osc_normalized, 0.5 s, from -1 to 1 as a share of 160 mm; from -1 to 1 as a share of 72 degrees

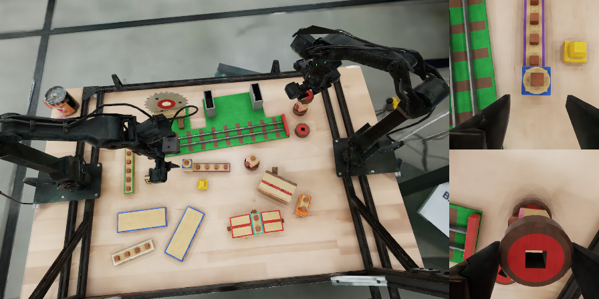R 215 -327 101, -1 0 -100, 33 -94 -1, 51. L 23 126 105, -5 -48 -87, -100 9 0, 44. Camera -261 -15 890, 36 -2 -93, -9 -100 -2

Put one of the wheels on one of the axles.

[0.002, -0.001, -0.067, -0.004, -0.006, -0.004, 0.74, 0.000, 0.000, 0.000, 0.000, 0.000, 0.000, -0.14]
